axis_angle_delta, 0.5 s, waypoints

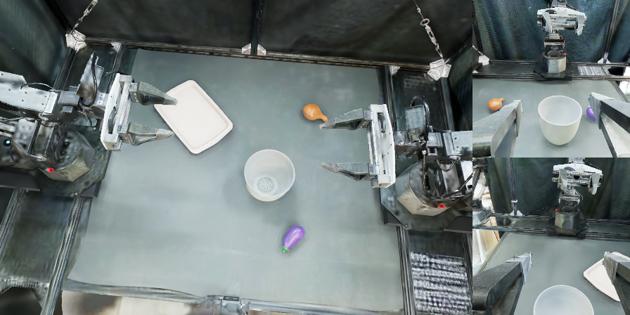R -16 -151 310, -6 100 -4, 100 6 4, 66. L 16 148 304, 3 -100 -6, -100 -4 8, 66. Camera -270 -2 846, 37 3 -93, 10 -100 1

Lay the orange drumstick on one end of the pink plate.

right position: -7.2 3.6 -8.8; rotation: -0.83 -0.41 0.38 34.6
left position: 11.6 -13.0 -0.9; rotation: 0.83 -0.28 0.48 25.3
